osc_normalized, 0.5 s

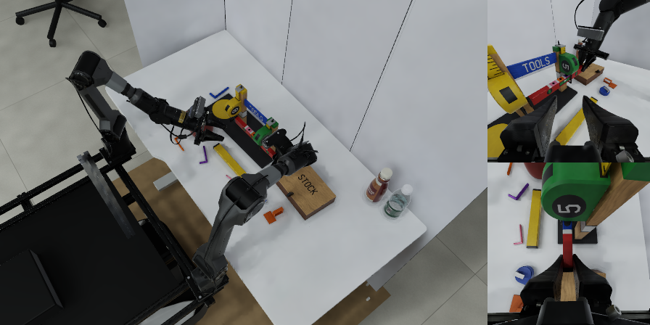R 384 -140 104, 4 53 -85, 99 7 9, 15. L 277 36 146, 67 -66 -34, -70 -72 0, 43. Camera -151 -672 1291, 31 42 -85, 81 -59 0

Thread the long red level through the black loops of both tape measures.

[-0.020, 0.062, -0.016, 0.000, 0.000, 0.000, 1.00, 0.000, 0.000, 0.000, 0.000, 0.000, 0.000, 0.12]
